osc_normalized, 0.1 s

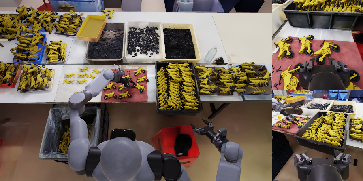R 300 -451 206, 74 32 -59, 39 -92 -1, 90. L 675 -10 25, 13 -70 -70, -98 -18 0, 48. Camera -85 -47 1274, 49 1 -87, 5 -100 1

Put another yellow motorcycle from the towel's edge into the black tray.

[0.000, 0.000, 0.000, 0.000, 0.000, 0.000, -1.00, 0.002, -0.010, -0.017, 0.001, -0.003, 0.005, -0.02]
